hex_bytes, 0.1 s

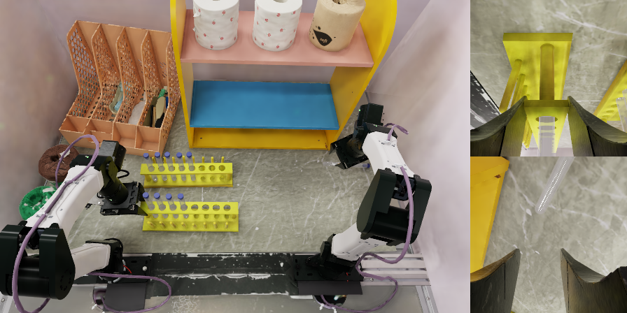R 361 847 519, 12 92 37, 40 30 -87, 38. L -238 864 345, 13 99 0, 0 0 100, 37. Camera 942, 3 85 52, 100 -4 0

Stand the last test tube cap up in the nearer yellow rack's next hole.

8F97D386D709819903941800800800800800800CDE
